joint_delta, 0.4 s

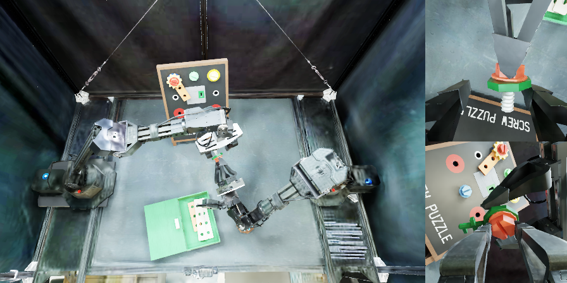R joints 26 30 24 -96 103 70, 23 -48 182, 89 40 23, -9 -35 93, 23. L joints 7 37 -47 3 101 -110, 58 -47 179, 5 2 -100, -45 90 0, 56. Camera -286 -20 962, 44 -1 -90, -1 -100 0

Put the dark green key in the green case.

R492495497501503496477 L498504491502518499502
